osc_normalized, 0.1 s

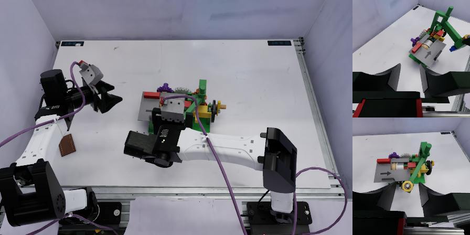R 246 20 219, 93 -19 -32, -19 -98 3, 62. L 350 223 215, 56 -79 -26, -82 -58 0, 52. Camera -155 3 955, 48 2 -88, 0 -100 -2

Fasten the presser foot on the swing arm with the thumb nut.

[0.002, 0.000, 0.006, -0.001, 0.012, 0.054, -0.49, 0.002, 0.002, -0.001, 0.000, 0.000, 0.000, -0.25]
